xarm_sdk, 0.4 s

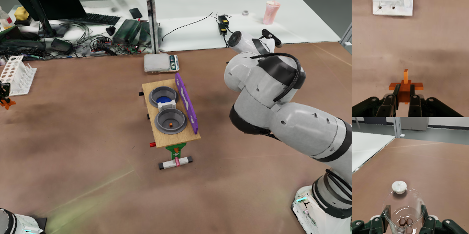R 672 -588 134, 26 -78 -56, -95 -32 0, 51. L 557 697 115, 1 -2 -100, 9 -100 2, 18. Camera -202 3 857, 62 -6 -79, -10 -99 0
right.set_servo_cartesian([672.3, -587.6, 134.2, 179.9, -55.7, -71.4])
right.set_gripper_position(498)
left.set_servo_cartesian([557.1, 697.1, 114.9, 179.0, -0.2, 5.2])
left.set_gripper_position(178)

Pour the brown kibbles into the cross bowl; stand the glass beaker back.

right.set_servo_cartesian([648.8, -565.7, 195.5, 177.1, -52.6, -68.8])
right.set_gripper_position(107)
left.set_servo_cartesian([518.3, 657.6, 139.7, 180.1, 0.8, -0.3])
left.set_gripper_position(0)
